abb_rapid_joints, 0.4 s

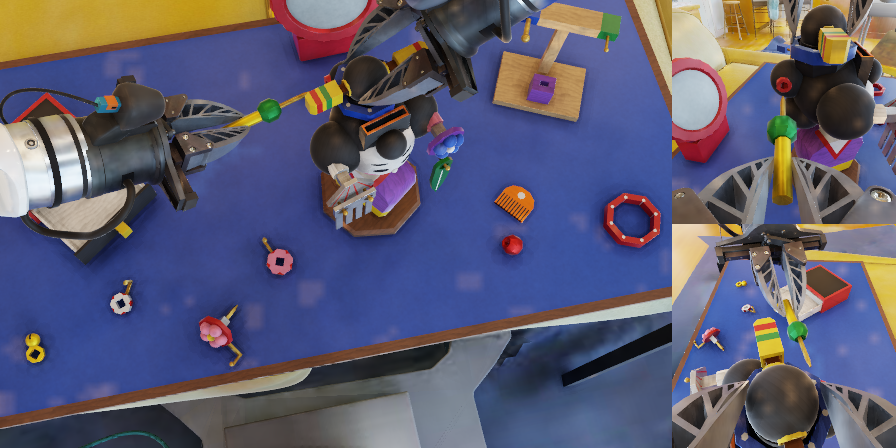R joints 23 -45 -45 -86 74 -6 55, 436 -57 438, -7 76 -65, 100 9 0, 45. L joints 18 -18 11 -102 -64 -6 -33, 431 81 386, 30 -86 -42, -94 -34 1, 11. Camera 78 31 1036, 34 -5 -94, -15 -99 0
T_ROB_R: MoveAbsJ [22.6,-44.7,-44.8,-85.5,73.6,-5.9,55.3], vmax, fine, tool0;
T_ROB_R: g_MoveTo 44.9;
T_ROB_L: MoveAbsJ [17.5,-18.4,10.7,-101.5,-63.5,-5.6,-33.5], vmax, fine, tool0;
T_ROB_L: g_MoveTo 10.6;

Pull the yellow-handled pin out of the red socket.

T_ROB_R: MoveAbsJ [22.2,-44.6,-44.8,-85.1,73.7,-6.5,55.6], vmax, fine, tool0;
T_ROB_R: g_MoveTo 59.9;
T_ROB_L: MoveAbsJ [15.8,-22.2,9.8,-86.3,-61.0,-14.6,-51.5], vmax, fine, tool0;
T_ROB_L: g_MoveTo 0.0;
